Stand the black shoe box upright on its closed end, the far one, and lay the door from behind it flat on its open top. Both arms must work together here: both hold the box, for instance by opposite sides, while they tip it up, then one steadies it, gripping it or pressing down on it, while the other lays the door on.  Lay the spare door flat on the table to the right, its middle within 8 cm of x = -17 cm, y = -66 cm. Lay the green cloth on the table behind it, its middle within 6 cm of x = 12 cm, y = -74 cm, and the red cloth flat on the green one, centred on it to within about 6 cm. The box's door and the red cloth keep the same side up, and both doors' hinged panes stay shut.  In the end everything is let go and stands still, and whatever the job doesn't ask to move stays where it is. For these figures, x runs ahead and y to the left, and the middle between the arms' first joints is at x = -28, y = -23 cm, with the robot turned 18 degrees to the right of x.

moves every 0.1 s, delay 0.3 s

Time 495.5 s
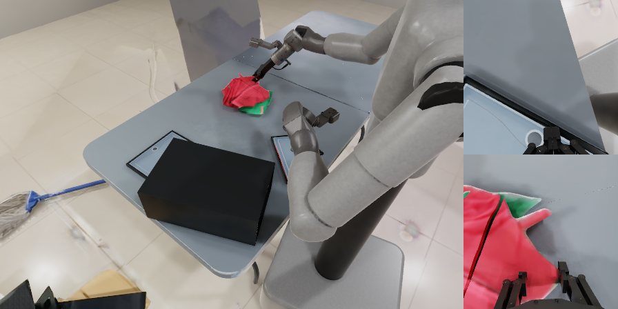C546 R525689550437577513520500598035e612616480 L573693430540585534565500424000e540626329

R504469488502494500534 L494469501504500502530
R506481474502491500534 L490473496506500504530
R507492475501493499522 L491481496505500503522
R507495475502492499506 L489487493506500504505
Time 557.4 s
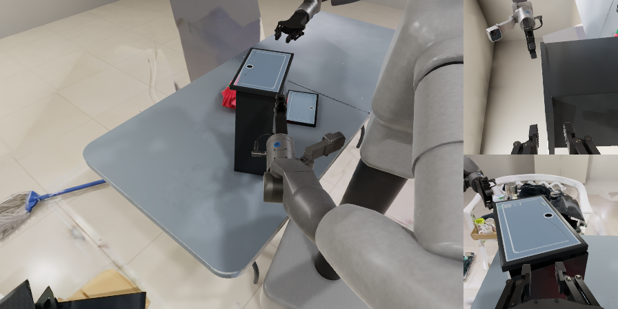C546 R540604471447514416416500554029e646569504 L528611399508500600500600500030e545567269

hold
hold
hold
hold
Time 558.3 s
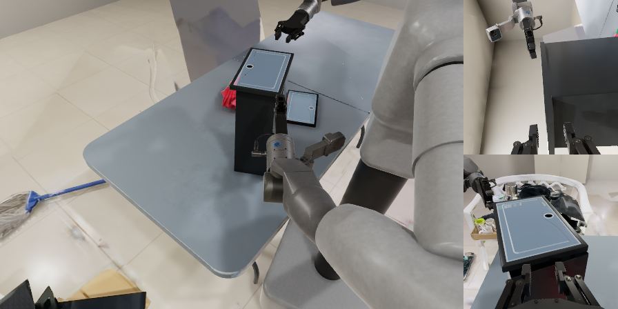C546 R540604471447514416416500554029e646569504 L528611399508500600500600500030e545567269

done
